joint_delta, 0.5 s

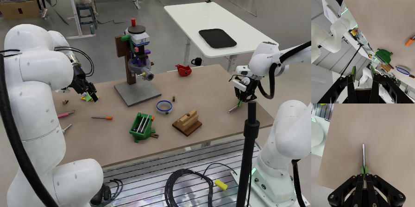R joints 47 -31 -68 -154 -21 131 -108, 356 -466 18, -8 24 -97, 93 36 1, 5. L joints 4 18 -6 -98 -25 59 -74, 390 287 204, -80 -37 -46, 60 -48 -64, 53. Camera -397 231 834, 72 -21 -66, -28 -96 0

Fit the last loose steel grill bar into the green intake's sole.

R460435612488497434565495 L516570506472402540530499
